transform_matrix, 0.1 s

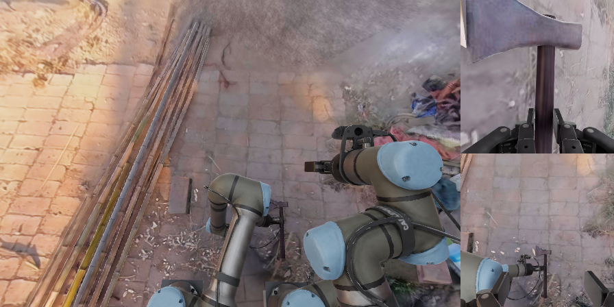R 367 -259 782, 46 1 -89, -2 -100 -2, 87. L 388 -269 57, 9 -79 -61, -6 -62 79, 25. Camera 66 9 1353, 52 2 -86, 2 -100 -1
right matrix: 0.889 -0.015 0.459 0.367 -0.023 -1.000 0.011 -0.259 0.458 -0.020 -0.889 0.782; gripper: 0.087
left matrix: 0.995 -0.057 0.085 0.388 0.032 -0.615 -0.788 -0.269 0.097 0.786 -0.610 0.057; gripper: 0.025

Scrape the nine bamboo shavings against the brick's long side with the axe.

left matrix: 0.994 -0.042 0.102 0.392 0.055 -0.617 -0.785 -0.232 0.096 0.786 -0.611 0.057; gripper: 0.000
